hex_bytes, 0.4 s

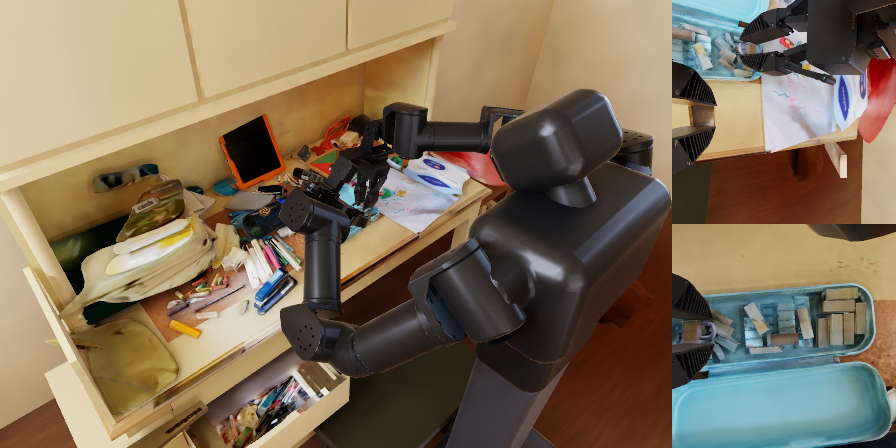R 83 876 1089, -16 98 -13, -64 -1 77, 20. L 71 827 964, 59 64 49, 64 0 -77, 18. Camera 930, 0 66 75, 100 0 0

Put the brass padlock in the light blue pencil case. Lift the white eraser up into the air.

7BF8078D38057EF821EF28267EF8317CE80581FF5E
